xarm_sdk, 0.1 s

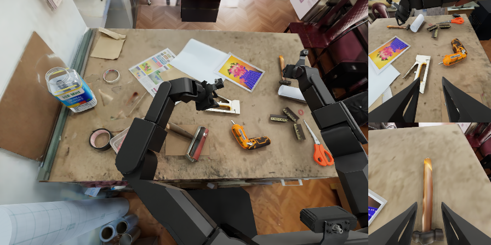R 863 -339 46, 69 -14 -71, -20 -98 0, 47. L 620 128 170, 3 -80 -60, -100 -1 -3, 42. Base. Camera 279 305 765, 39 -6 -92, -7 -100 4
right.set_servo_cartesian([862.8, -338.8, 45.9, -179.8, -44.7, -11.7])
right.set_gripper_position(397)
left.set_servo_cartesian([620.5, 128.0, 170.0, -177.1, -52.8, -91.6])
left.set_gripper_position(355)
base.move(0.0, 0.0, 0.0)

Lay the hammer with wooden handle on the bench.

right.set_servo_cartesian([853.6, -331.7, 71.7, -179.3, -44.9, -11.6])
right.set_gripper_position(408)
left.set_servo_cartesian([620.5, 127.8, 170.1, -177.1, -52.8, -91.6])
